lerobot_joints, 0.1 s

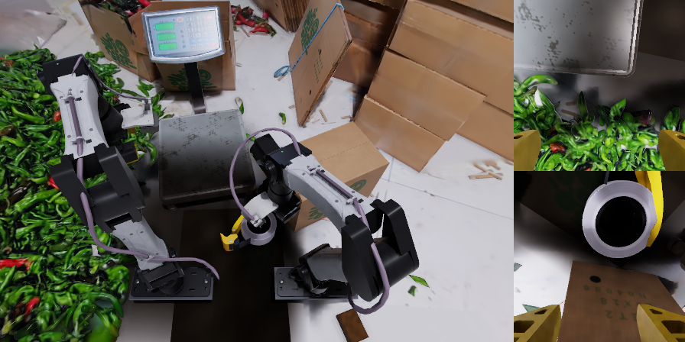R joints 30 70 49 -64 0 -100, 173 -86 194, 6 4 -100, 77 64 7, 49. L joints 24 97 101 -91 14 100, 293 278 321, 14 -19 -97, -96 -25 -9, 77. Camera -190 -34 934, 54 0 -84, 0 -100 0
{"right_j1.pos": 29.5, "right_j2.pos": 70.2, "right_j3.pos": 48.7, "right_j4.pos": -64.4, "right_j5.pos": 0.1, "right_j6.pos": -99.9, "right_grip.pos": 52, "left_j1.pos": 24.5, "left_j2.pos": 97.2, "left_j3.pos": 100.8, "left_j4.pos": -91.2, "left_j5.pos": 13.5, "left_j6.pos": 100.4, "left_grip.pos": 82}

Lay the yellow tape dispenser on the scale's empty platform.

{"right_j1.pos": 34.7, "right_j2.pos": 79.5, "right_j3.pos": 39.0, "right_j4.pos": -50.0, "right_j5.pos": 1.5, "right_j6.pos": -96.8, "right_grip.pos": 52, "left_j1.pos": 29.1, "left_j2.pos": 94.7, "left_j3.pos": 100.3, "left_j4.pos": -89.6, "left_j5.pos": 10.3, "left_j6.pos": 104.0, "left_grip.pos": 81}
